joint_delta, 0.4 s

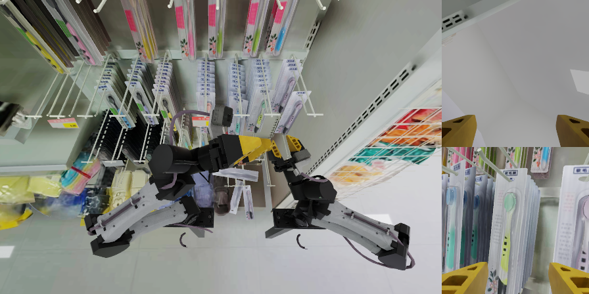R joints 59 18 8 39 32 -23, 183 -97 822, 84 36 41, 35 -93 10, 46. L joints -58 37 55 19 27 -83, 44 18 1043, 0 -85 53, -44 48 76, 61. Camera -158 92 1382, 49 1 -87, 1 -100 0

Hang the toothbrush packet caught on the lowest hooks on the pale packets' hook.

R648487496390575481499 L500500500500500500499
